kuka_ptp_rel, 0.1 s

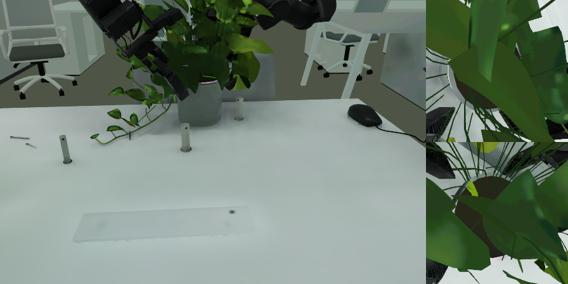R joints -60 -42 76 -66 -13 -10 74, 466 -149 77, -23 50 -84, 91 41 0, 108. L joints -25 22 -49 -115 58 66 35, 400 -69 74, 48 -44 -76, -67 -74 1, 108. Camera 1388 -133 383, -90 7 -43, 8 100 0

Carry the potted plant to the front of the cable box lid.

R: PTP_REL {A1 1.02, A2 -2.29, A3 -0.39, A4 -4.31, A5 -1.25, A6 4.05, A7 -2.20}
R: GRIP(108.0)
L: PTP_REL {A1 -2.85, A2 1.76, A3 -1.84, A4 0.60, A5 -1.37, A6 -0.43, A7 -5.38}
L: GRIP(108.0)
